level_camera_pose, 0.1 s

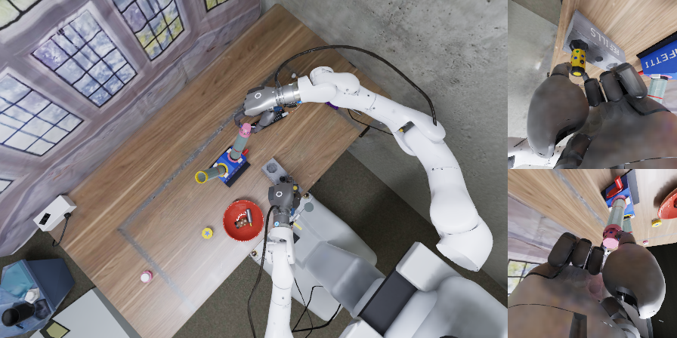R -20 861 295, -28 90 -32, 90 13 -42, 28, tips -47 -142 236, -45 -181 236, -17 -140 135, 2 -140 134, 18 -144 125. L 160 1003 100, 33 93 18, -47 0 88, 28, tips -60 146 227, -59 185 228, -28 144 137, -6 147 132, 11 152 128. Camera 1123, 0 98 17, 100 0 0
R495715324472590468590513458028t500500500i500500500m500500500r500500500l500500500 L540751275533593518453500588028t500500500i500500500m500500500r500500500l500500500

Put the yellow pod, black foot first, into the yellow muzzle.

R495715324472590468590513458054 L539750275529594519453497588000
